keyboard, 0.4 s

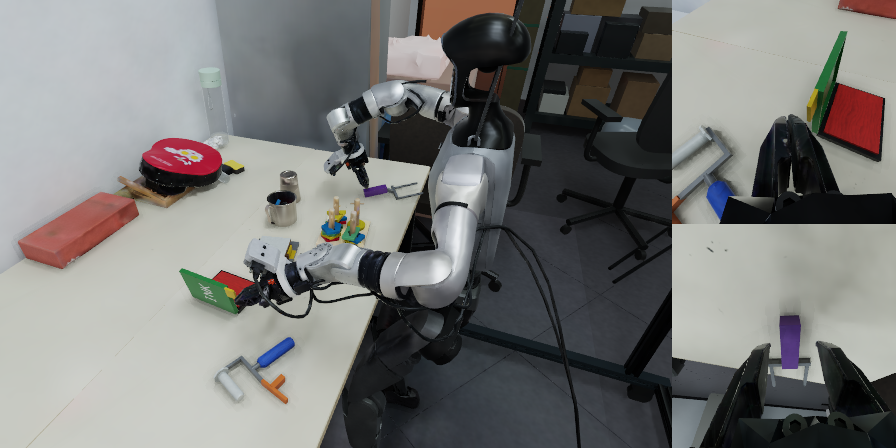R 83 581 1050, 35 94 3, -10 1 99, 39. L -168 541 543, -88 47 2, 3 2 100, 2. Camera 627, 0 57 82, 100 0 0

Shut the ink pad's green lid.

L> x1
